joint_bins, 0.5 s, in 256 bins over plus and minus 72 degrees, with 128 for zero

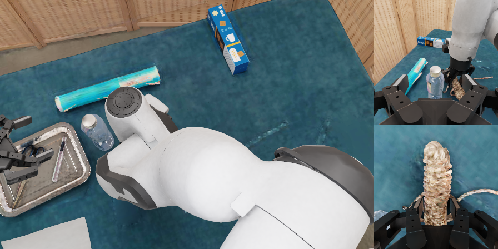R joints 45 26 -11 -126 10 152 32, 461 56 31, 0 0 -100, -78 -63 0, 45. L joints 11 -4 15 -144 -71 109 92, 471 253 252, 37 -83 -42, -91 -41 0, 85. Camera 169 3 995, 33 -8 -94, -23 -97 0

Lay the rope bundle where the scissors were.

130 118 125 126 124 120 130 190 128 128 128 128 128 128 128 255
